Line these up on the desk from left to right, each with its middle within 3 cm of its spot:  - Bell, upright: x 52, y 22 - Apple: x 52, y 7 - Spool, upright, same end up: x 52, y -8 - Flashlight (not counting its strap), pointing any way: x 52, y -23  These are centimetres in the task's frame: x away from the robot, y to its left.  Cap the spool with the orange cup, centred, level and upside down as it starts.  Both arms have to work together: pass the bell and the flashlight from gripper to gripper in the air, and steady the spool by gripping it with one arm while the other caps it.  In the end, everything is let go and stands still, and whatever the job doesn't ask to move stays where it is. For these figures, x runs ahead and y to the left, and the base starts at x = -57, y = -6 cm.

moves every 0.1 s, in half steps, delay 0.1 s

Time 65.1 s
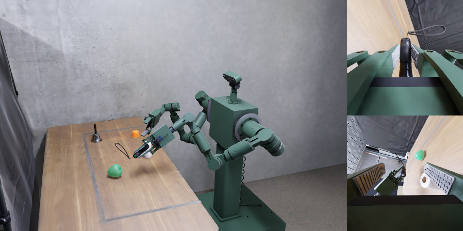C521 R447685683465510407479596519087e517739778 L443692625416546472448417520026e552715632 E500523

L507422593531518536490e515528516
L510454551518510520490e509516510
L504486517506502507490e503506503
hold
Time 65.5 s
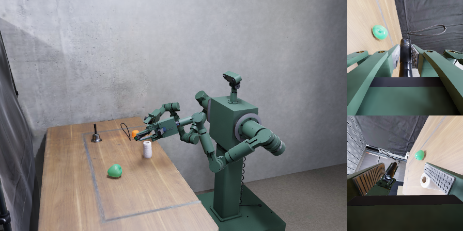C521 R447685683465510407479596519087e516739778 L444678641405529489470405508026e555720635 E500523

hold
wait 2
R513484477497494492500e484486496
R538454433493480474500e445454494
R554434414494472459500e419426493
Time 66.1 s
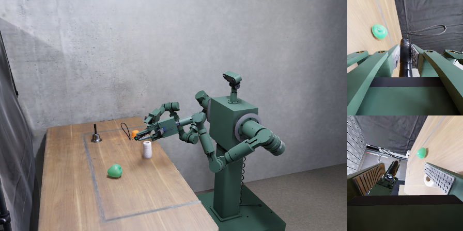C521 R450682678470510405484598515087e514737777 L444678642405529489470405507026e555720635 E500523

R540446440498480467500e436436495
R514476480500494489500e475472499
R501496498
hold
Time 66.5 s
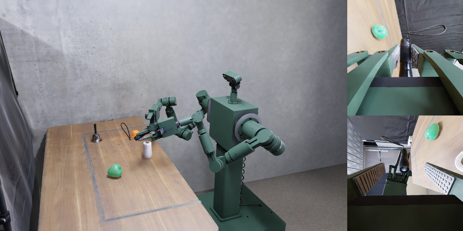C521 R456674668483513402500599513087e503727776 L444678642405529489470405507026e555720635 E500523

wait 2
R498502489500500500468
R496504477500500500468
R496502481500500500476 Le496496473
R496502481 Le493494467
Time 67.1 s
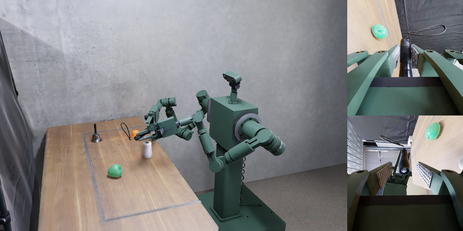C521 R456675665483513402501599513053e503726776 L444678642405529489470405507026e555720635 E500523

R497502475500500500507
R498502482
R498502482
R497502475 Le496494471
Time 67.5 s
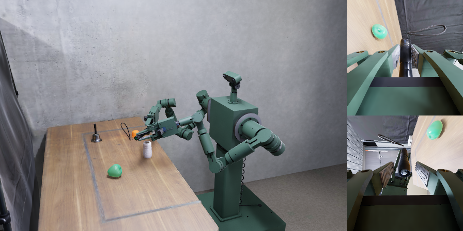C521 R455675661483513402501599513053e504725774 L444678642405529489470405507026e555719632 E500523

R497504473 Le494494470
R496504477
R498502484e490492503
R498500489e490494505
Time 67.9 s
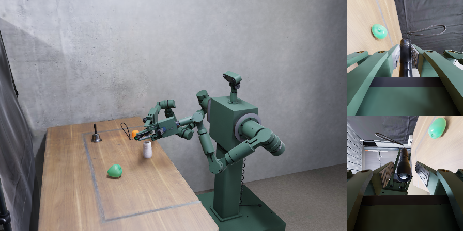C521 R454676656483513402501599513053e504724772 L444678642405529489470405507026e554718629 E500523

R498502495502500501460
R501500498500500500460
R500498500500500500471
R500500500500500500480
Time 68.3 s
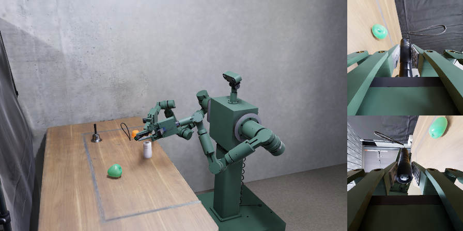C521 R454676655483513402500599513033e503723773 L444678642405529489470405507026e554718629 E500523

R500500500500500500480
R500500500500500500480
L500500500500500500514
L500500500500500500514
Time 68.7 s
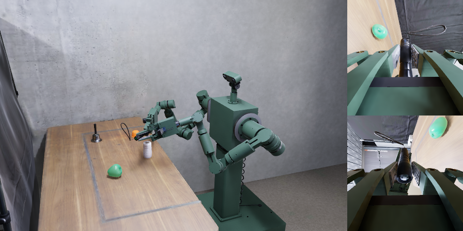C521 R454676655483513402500599513033e503723773 L444678642405529489470405507026e554718629 E500523

L500500500500500500512
hold
hold
hold
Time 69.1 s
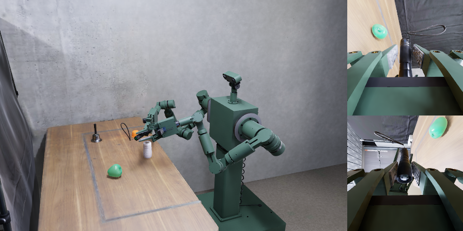C521 R454676655483513402500599513033e503723773 L444678642405529489470405507037e554718628 E500523

hold
L513496501500500500509
L525492503500500500509
L524492505500502500507e498496489
L515494501e498496484
L513494499
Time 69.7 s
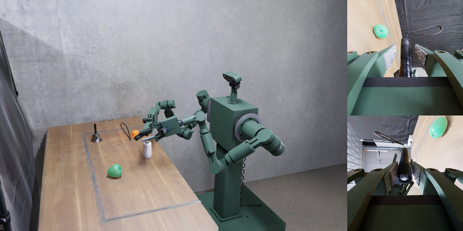C521 R454676655483513402500599513033e503723773 L448677642405529489470405507044e554718628 E500523

L518494503
L518494503
L516496502
L512496502
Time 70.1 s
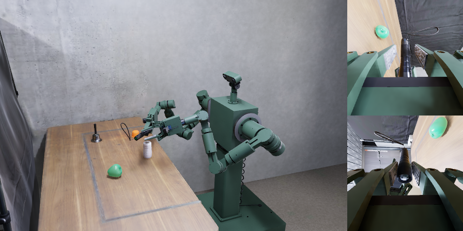C521 R454676655483513402500599513033e503723773 L452675642405529489470405507044e554718627 E500523

R501492509 L516490504500500500535
R502486516 L520486503500500500535
R501488513 L515488501500500500525e495490492
R503488514 L516488502500500500508e494488489
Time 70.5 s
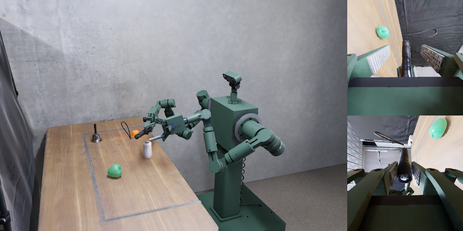C521 R454674657483513402500599513033e502723773 L455673643405530489470405507075e553717628 E500523

R504484519 L521484502
R501486513 L515488501
R500494504 L506494502
hold
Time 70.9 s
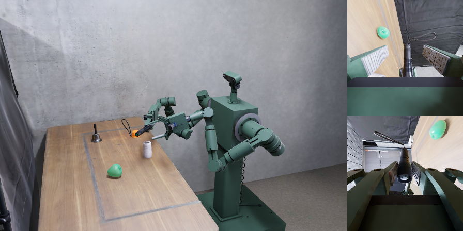C521 R455672660483513402500599513033e501723775 L459671643405529489470405507078e552715627 E500523

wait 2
R482518513507504509490e494502510
R440564550527516536490e483514539
R396616599551528562490e474528574
R374648644572532579490e472536601
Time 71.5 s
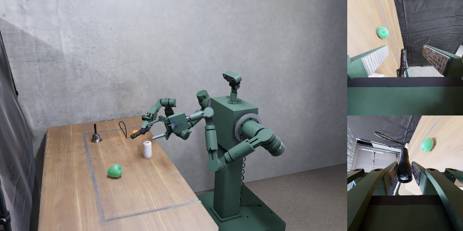C521 R445682668471523407482594529033e499725781 L459671643405529489470405507078e552715627 E500523

R377652680587530587490e478536618
R400636693591524580490e487534624
R431610679586518567490e495524614
R459576641571510551490e502516591
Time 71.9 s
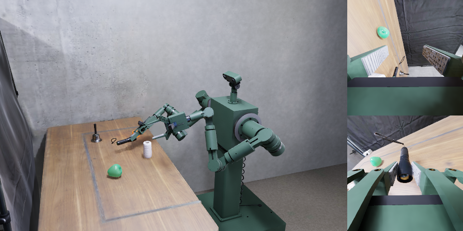C521 R421713707432543441451532581033e495731804 L459671643405529489470405507078e552715627 E500523

R483544583543504527490e503506553
R496514528514502508490e501502520
R499502504
hold
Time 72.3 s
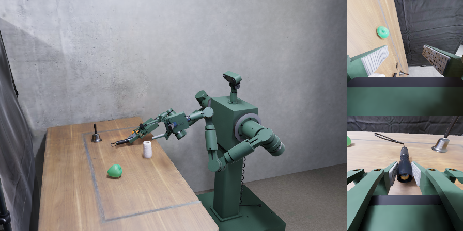C521 R418721722422544456451500587033e495733815 L459671643405529489470405507078e552715627 E500523

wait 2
R500512500
R500524500
R501520503
R501514503
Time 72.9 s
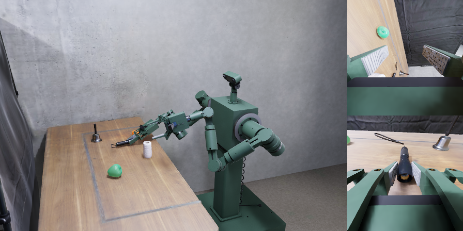C521 R418724722422544456451500587033e496735816 L459671643405529489470405507078e552715627 E500523

R500510500
R500508500
R500508500
R500506500500500500516
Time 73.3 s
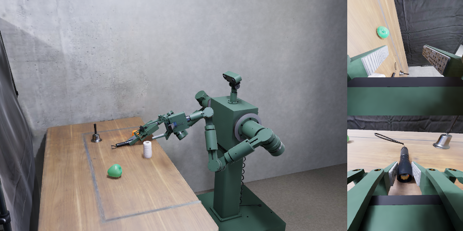C521 R418725722422544456451500587033e497736817 L459671643405529489470405507078e552715627 E500523

R500504500500500500516
R500504500500500500514
R500500500500500500505
hold
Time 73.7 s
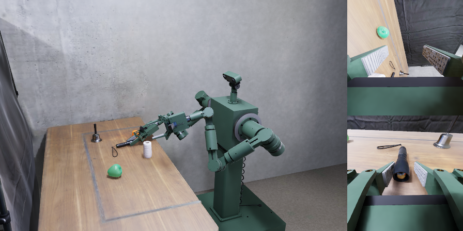C521 R418726722422544456451500587047e498736817 L459671643405529489470405507078e552715627 E500523

hold
hold
R507490505500500500508
R512482509500500500508
R510480506500500500506
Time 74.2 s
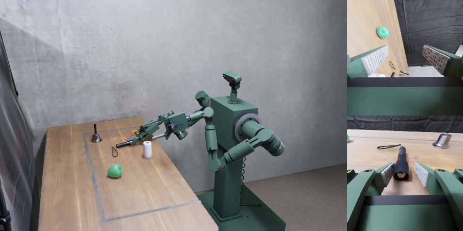C521 R419725723422544456451500587050e497736817 L459671643405529489470405507078e552715627 E500523

R513478505500500500533
R515476506500500500533
R510480506500500500523
R510480506500498500506
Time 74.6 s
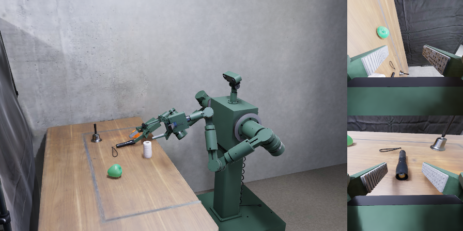C521 R421720724422544456451500587082e496734816 L459671643405529489470405507078e552715627 E500523

R514478508
R512478507
R506488502
hold
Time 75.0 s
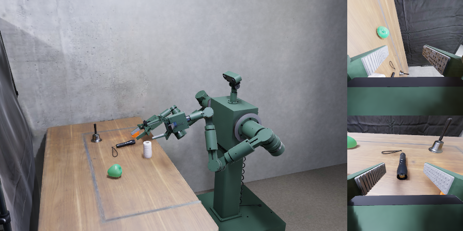C521 R424716726422544455451501587085e495733815 L459671643405529489470405507078e552715627 E500523

hold
hold
L497502501497500501500e501502496
L496502505491506501500e504504491
L492504510480512501500e504506484
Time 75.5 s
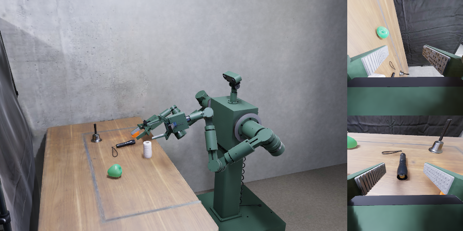C521 R424716726422544455450500587085e495733815 L458671644405529490470405510078e552715626 E500523

L488506515471516502500e505510476
L488510521467520502500e507510471
L486514525461522502500e509512465
L487520527456526503500e511512459
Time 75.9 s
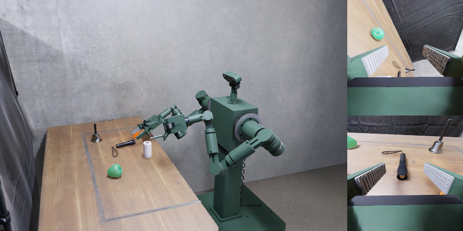C521 R424716726422544455450500587085e495733815 L456672648403526497475410536078e554717620 E500523

L490524532452528503500e515516454
L493530536449530504500e518514453
L496534539448532506500e521516450
L500540539448532508500e524516449
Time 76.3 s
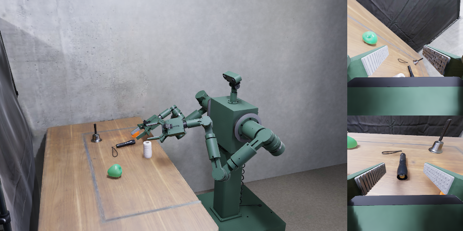C521 R424716726422544455450500587085e495733815 L454678656403523510491431572078e557720611 E500523

L507544539450534507500e526514448
L512548537454532508500e526512450
L514548535456530509500e527510452
L517548534459530508500e525506458
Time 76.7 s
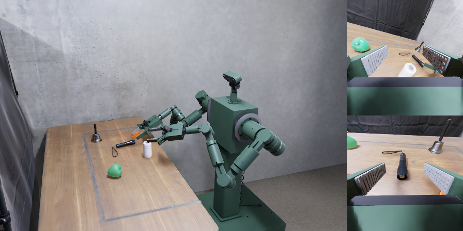C521 R424716726422544455450500587085e495733815 L455687666407524526516463592078e562723600 E500523

L518544531465528508500e524506460
L520542525469524508500e522504464
L520536520474520507500e520502469
L516528515480516507500e517502477
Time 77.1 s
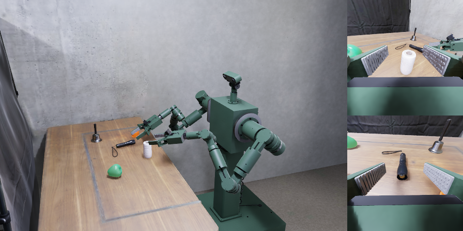C521 R424716726422544455450500587085e495733815 L460696672412527539537490592078e567724592 E500523

L511520511487512506500e513502483
L507514505493506502500e505500491
L504504501e501500498
hold
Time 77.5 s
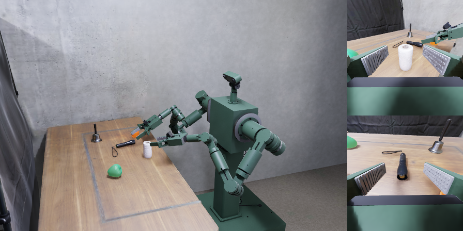C521 R424716726422544455450500587085e495733815 L462700674414527543544500590078e569724589 E500523

hold
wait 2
L494510504
L486520508
L485522507e506532534
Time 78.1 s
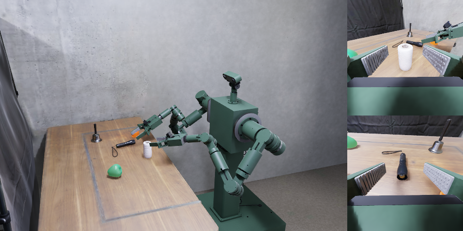C521 R424716726422544455450500587085e495733815 L461702675414527543544500590078e569725590 E500523

L486520508e506538541
L488520510
L486522508
L486522508e508526531
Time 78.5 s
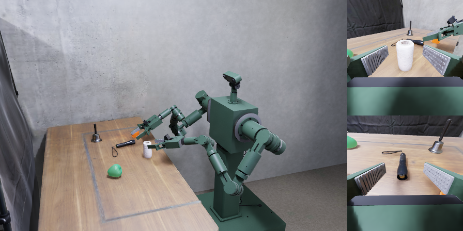C521 R424716726422544455450500587085e495733815 L458706677414527543544500590078e570731596 E500523

L488520508e507528537
L488520508
L485522507
L485522507
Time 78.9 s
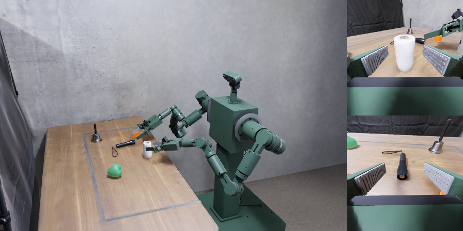C521 R424716726422544455450500587085e495733815 L455711679414527543544500590078e572735601 E500523

L489518506e508520531
L489518506e508522535
L489518506
L490518505
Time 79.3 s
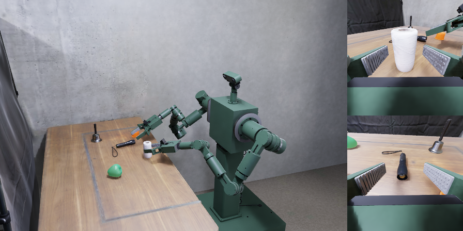C521 R424716726422544455450500587085e495733815 L452715680414528543544500590078e573738606 E500523

L490516505
L492512503e504512523
L492510503e505512526
L494510504
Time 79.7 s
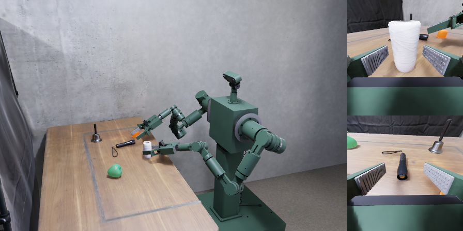C521 R424716726422544455450500587085e495733815 L450718681414528543544500590078e574740608 E500523

L497504501500500500463
L500502500500500500463
L500500500500500500473
L500500500500500500491
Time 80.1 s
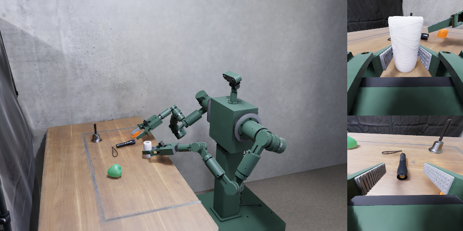C521 R424716726422544455450500587085e495733815 L449719681414528543544500590052e574741610 E500523

L500500500500500500491
L500500500500500500491
L500488500
L500476500
L500478500
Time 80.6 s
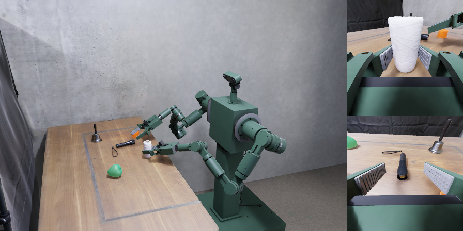C521 R424716726422544455450500587085e495733815 L449717681414528543544500590052e573740610 E500523

L500478500e492496514
L498474499e489494517
L499480502
L499490502
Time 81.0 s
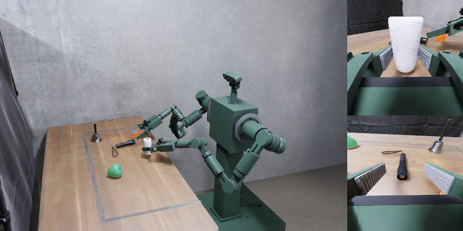C521 R424716726422544455450500587085e495733815 L449713681414528543544500590052e571739612 E500523

L500498500
hold
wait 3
L489498500e496496505
L465496497499498502490e486490520
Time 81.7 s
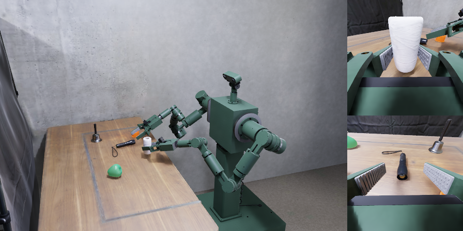C521 R424716726422544455450500587085e495733815 L449712681414528543544500590052e570738613 E500523

L435494497e475482538
L418496501497498501490e467474552
L414498508e465468557
L421504517e469466559
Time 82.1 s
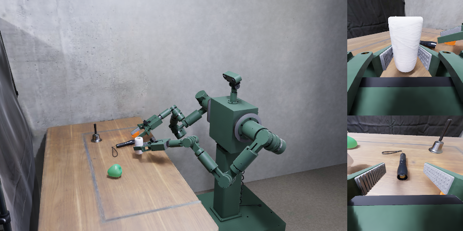C521 R424716726422544455450500587085e495733815 L434712681413527541543502590052e565734621 E500523

L436510523503502499490e475468555
L454510525503504497490e481472544
L476506519e487482527
L493500508e496494509
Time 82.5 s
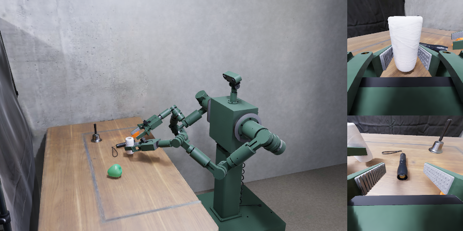C521 R424716726422544455450500587085e495733815 L421714685414528543544500590052e560728631 E500523

hold
hold
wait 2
L500504500
L500508500
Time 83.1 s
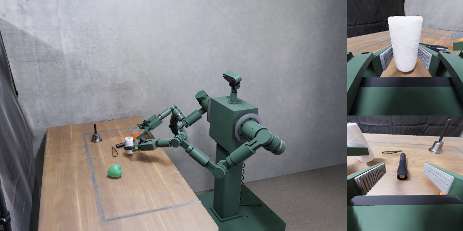C521 R424716726422544455450500587085e495733815 L421714686414528543545500590052e560727632 E500523

L500510500
L500508500
L500506500e499500485
L500506500e498500482
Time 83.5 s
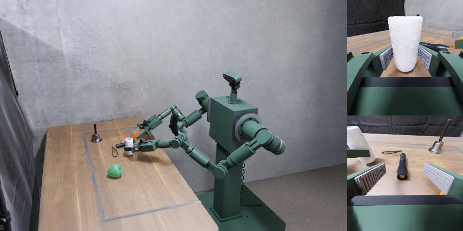C521 R424716726422544455450500587085e495733815 L421716686414528543545500590052e560728632 E500523

L500506500
L500506500
L500506500
hold
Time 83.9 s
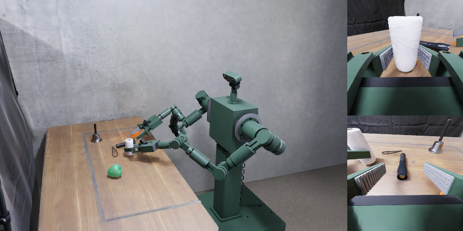C521 R424716726422544455450500587085e495733815 L421717686414528543545500590052e560728630 E500523

L500504500
L500504500
L500506500
L500506500
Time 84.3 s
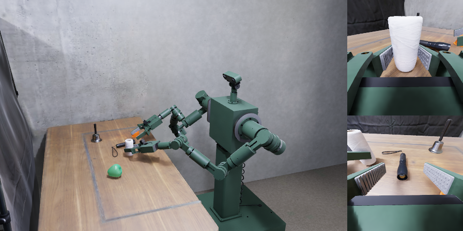C521 R424716726422544455450500587085e495733815 L421718686414528543545500590052e560728630 E500523

Le499500487
L500504500e499498487
L500504500
L500504500
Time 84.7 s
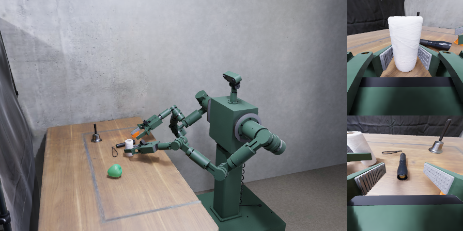C521 R424716726422544455450500587085e495733815 L421718686414528543545500590052e560728628 E500523

hold
hold
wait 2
R506494517501504503500e506506500
R520480565501512509500e521524506
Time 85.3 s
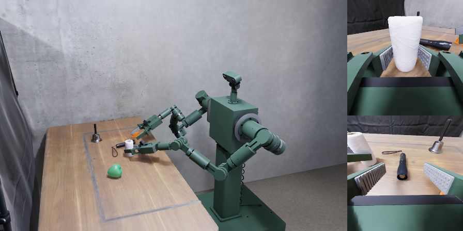C521 R424716727422544456451500587085e495734816 L421719686414528543545500590052e560729628 E500523

R536470619499522513500e539540515
R547472651496528509500e547544516
R547480646493528506500e546540515
R533492598493520502500e532526512
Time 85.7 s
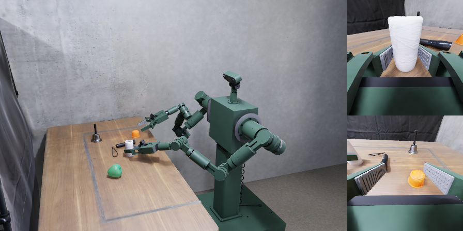C521 R432709754412537471468498595085e502740818 L421719686414528543544500590052e561729628 E500523

R512498535496506500500e513510505
R500500504
hold
hold
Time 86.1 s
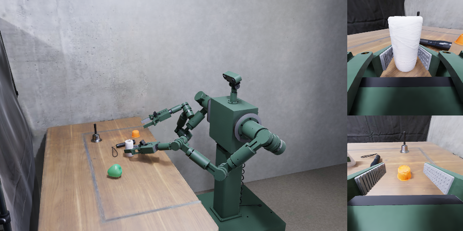C521 R435709763410536475473501596085e506744820 L421719686414528543545500590052e560729628 E500523

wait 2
R494510498502500501489
R489520496502500501489
R488522498501500498492
R486522497
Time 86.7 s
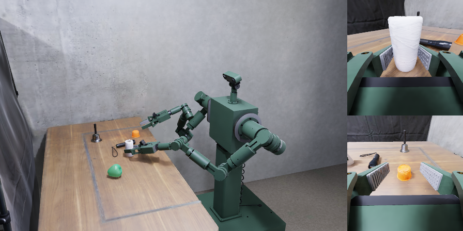C521 R433711762410535475473500596072e508745822 L421719686414528543545500590052e560729628 E500523

R484522496
R486522497
R488522498
R486524497
